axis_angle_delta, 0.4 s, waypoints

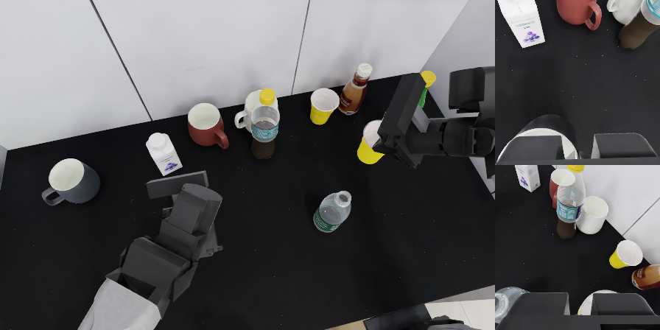R 360 -323 207, 57 41 -71, 71 -69 16, 1. L 310 43 126, 52 -18 -83, -14 -98 12, 4. Camera 152 1 749, 41 -12 -90, -28 -96 0

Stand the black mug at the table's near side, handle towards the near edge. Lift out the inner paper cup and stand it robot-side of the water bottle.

right position: -7.3 0.1 -1.0; rotation: 0.28 0.93 -0.24 0.4; gripper: 0.1
left position: -1.8 -0.3 -0.8; rotation: 0.20 0.14 0.97 12.4; gripper: 0.0
